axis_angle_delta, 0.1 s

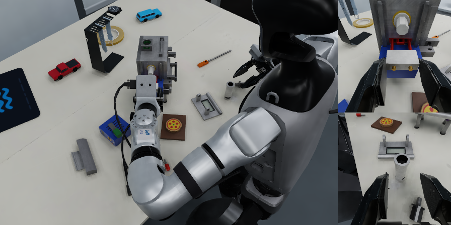R 168 -181 67, 39 77 -49, 89 -45 0, 42. L 314 67 124, 61 -74 -28, -77 -64 1, 40. Camera -78 437 711, 40 -46 -79, -75 -66 0

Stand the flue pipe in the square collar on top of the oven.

right position: 0.0 0.0 0.0; rotation: -0.65 0.59 -0.49 0.1; gripper: 4.2
left position: 0.4 -0.7 0.0; rotation: 0.18 -0.82 -0.54 0.5; gripper: 0.0
